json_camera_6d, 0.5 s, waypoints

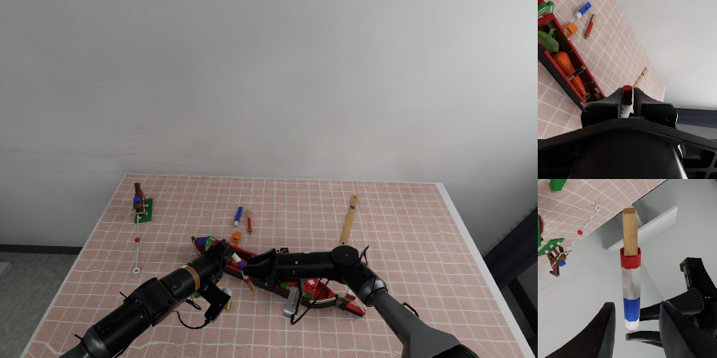R -45 212 684, -94 12 32, -28 25 -93, 29. L -98 180 688, 45 -15 88, 52 -75 -40, 11. Camera 890, 0 -70 -71
{"right": {"position": [-0.045, 0.212, 0.684], "rotation": [0.189, 0.962, 0.198, -0.282, 0.246, -0.927], "gripper": 0.029}, "left": {"position": [-0.098, 0.180, 0.688], "rotation": [-0.725, -0.638, 0.258, 0.522, -0.754, -0.397], "gripper": 0.011}}

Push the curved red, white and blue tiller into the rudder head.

{"right": {"position": [-0.070, 0.211, 0.696], "rotation": [0.204, 0.955, 0.215, -0.305, 0.271, -0.913], "gripper": 0.028}, "left": {"position": [-0.098, 0.180, 0.688], "rotation": [-0.725, -0.638, 0.258, 0.523, -0.754, -0.397], "gripper": 0.000}}
